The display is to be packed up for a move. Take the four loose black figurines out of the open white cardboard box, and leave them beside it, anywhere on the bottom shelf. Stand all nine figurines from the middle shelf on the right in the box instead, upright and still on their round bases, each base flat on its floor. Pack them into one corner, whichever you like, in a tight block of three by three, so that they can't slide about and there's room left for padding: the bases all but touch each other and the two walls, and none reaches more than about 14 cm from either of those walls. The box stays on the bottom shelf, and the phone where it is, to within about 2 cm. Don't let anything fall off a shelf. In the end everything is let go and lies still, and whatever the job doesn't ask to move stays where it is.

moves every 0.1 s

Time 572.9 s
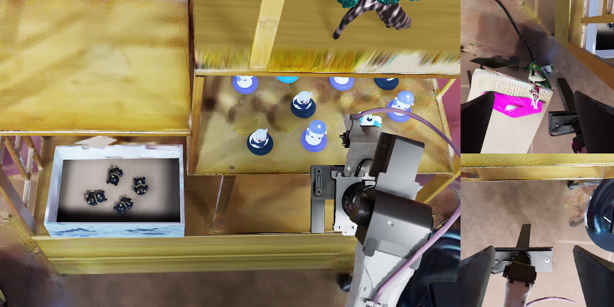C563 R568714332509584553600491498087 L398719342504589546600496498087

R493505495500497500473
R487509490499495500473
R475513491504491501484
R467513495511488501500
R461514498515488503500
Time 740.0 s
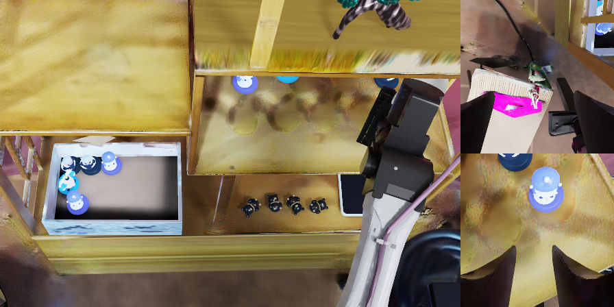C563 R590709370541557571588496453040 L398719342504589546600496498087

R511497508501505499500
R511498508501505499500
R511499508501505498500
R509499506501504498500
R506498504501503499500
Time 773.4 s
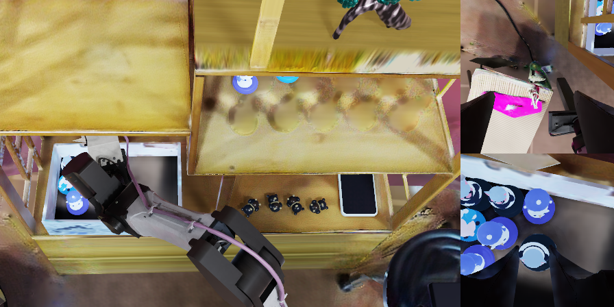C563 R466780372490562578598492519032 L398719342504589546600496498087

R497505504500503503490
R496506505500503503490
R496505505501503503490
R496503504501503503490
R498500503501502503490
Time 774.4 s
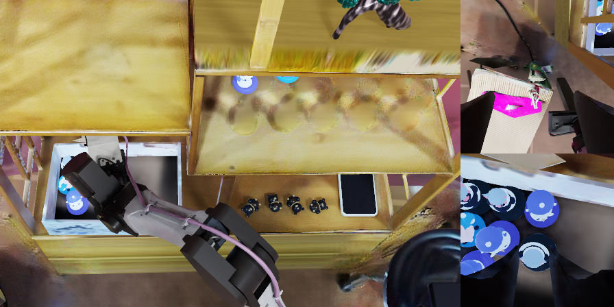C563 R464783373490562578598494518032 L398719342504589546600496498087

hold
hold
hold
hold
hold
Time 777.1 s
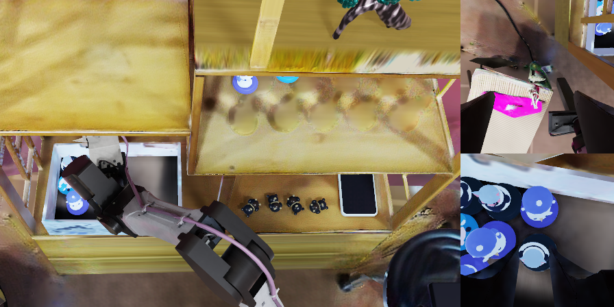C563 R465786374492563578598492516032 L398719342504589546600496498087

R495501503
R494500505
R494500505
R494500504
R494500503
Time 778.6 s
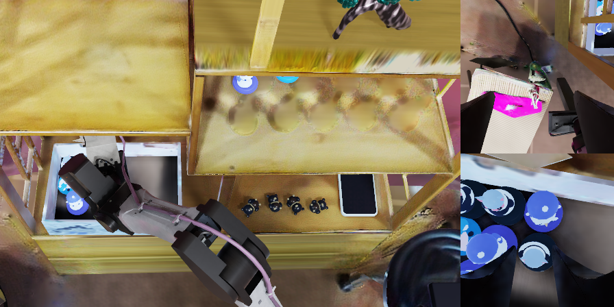C563 R464787375493563577598492516039 L398719342504589546600496498087

R499497501
R499497501
R499497501
R500487500502500502500
R501477498503500504500
R500458498505500507500
R500439499508500511500
R504439495508500510500
R508451490506499508500
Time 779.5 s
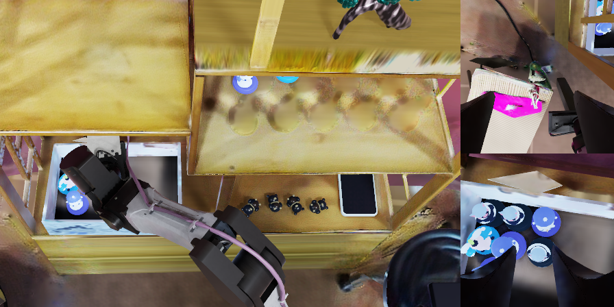C563 R463773375487557581599500515039 L398719342504589546600496498087

R518460476503494503500
R525461462502490501500
R527452452502484500500
R526446447503480499500
R526448446503478498500
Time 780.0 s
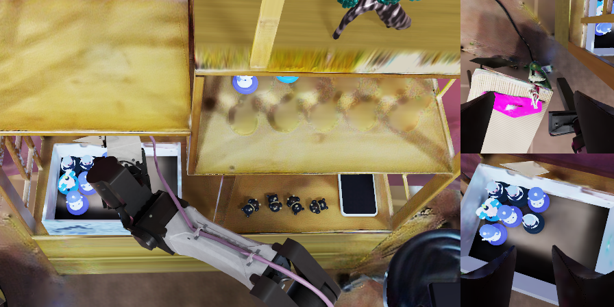C563 R473755361476555580596503527039 L398719342504589546600496498087

R528453446503478497500
R530456447503479497500
R532456449504480497500
R534456454506483499500
R536457459506485500500
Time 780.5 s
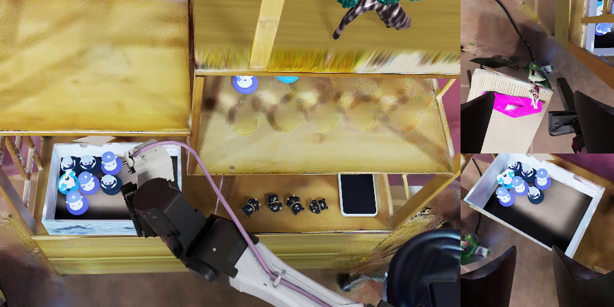C563 R486735344461553575589500546039 L398719342504589546600496498087

R538462467507489500500
R537464474507492501500
R537463484508499503500
R538461491510504504500
R540459502511510505500
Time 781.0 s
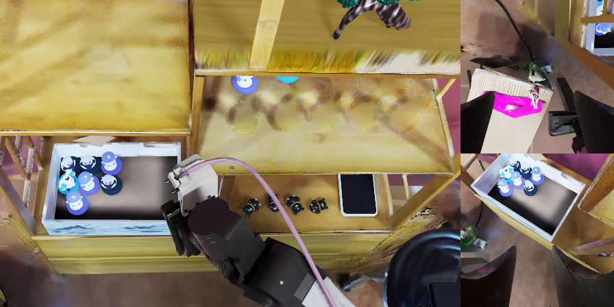C563 R502719334456546577587500550039 L398719342504589546600496498087

R543462510512516504500
R539470516511518503500
R535477518510518501500
R533481520508518500500
R532480522507517500500
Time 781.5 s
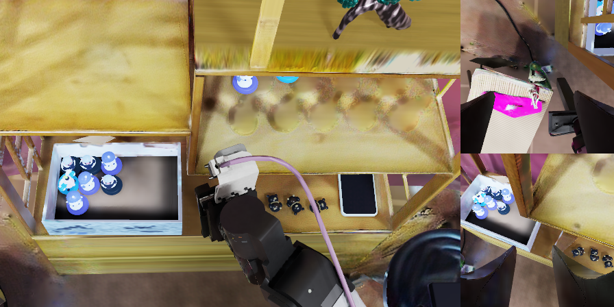C563 R515710341472536589595499530039 L398719342504589546600496498087

R531479526506516500500
R529482530504515499500
R524486532502511498500
R520488533500507498500
R513492532497503498500
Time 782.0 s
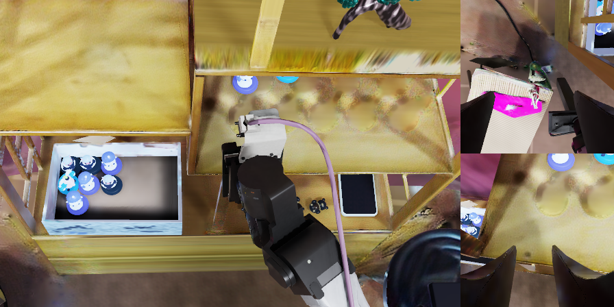C563 R526705355493536593600497509039 L398719342504589546600496498087

R508493529496499498500
R505496526495497498500
R504499525494496498500
R502499523493495498500
R501500522493495499500
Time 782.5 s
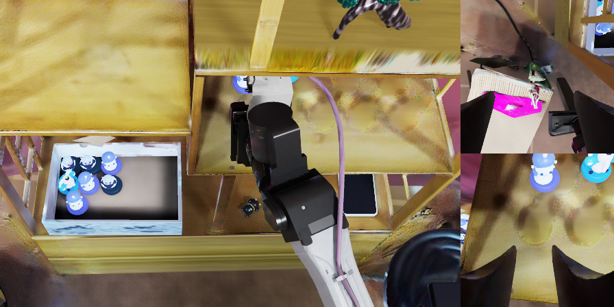C563 R530705368496545589600496507039 L398719342504589546600496498087

R500500520494495499500
R500501519494495499500
R501502518494494498500
R501502518494495498500
R501502515494495498500
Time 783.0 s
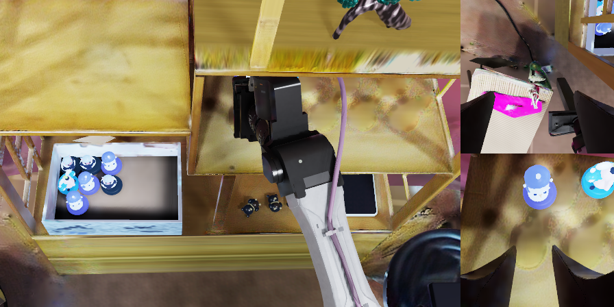C563 R530708377495556583599495509039 L398719342504589546600496498087

R500501513495495499500
R500500510497496499500
R500499508498496499500
R501499507498496499500
R502499507497497498500
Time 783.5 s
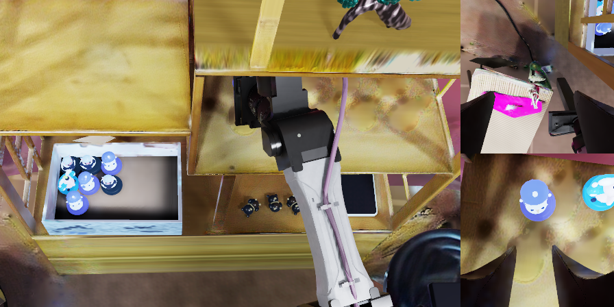C563 R531709381494561579599495511039 L398719342504589546600496498087

R501500507497497498500
R500500506498497499500
R501500503500497499500
hold
R501498499
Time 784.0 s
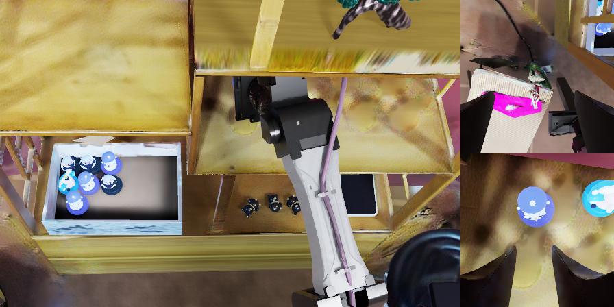C563 R531710383494563577599495512039 L398719342504589546600496498087

R501498499
R501498499
R500498499
R500498499
R500498499
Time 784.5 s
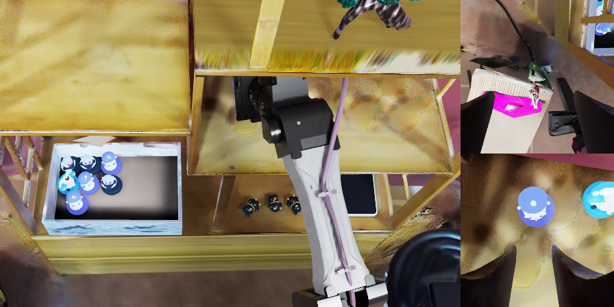C563 R531710383493563577599494514039 L398719342504589546600496498087

R500498499
R500498499
R501498499
R501499499
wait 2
R500499498
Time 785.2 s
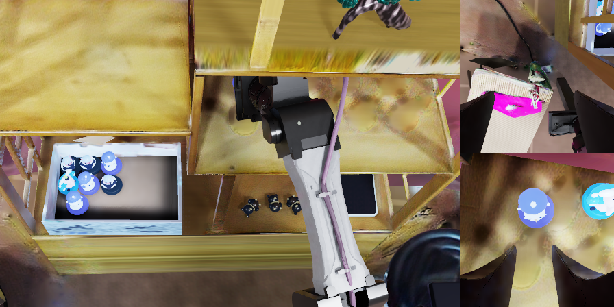C563 R531709384493563578599494514039 L398719342504589546600496498087

hold
hold
hold
hold
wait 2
R499501506499500500515
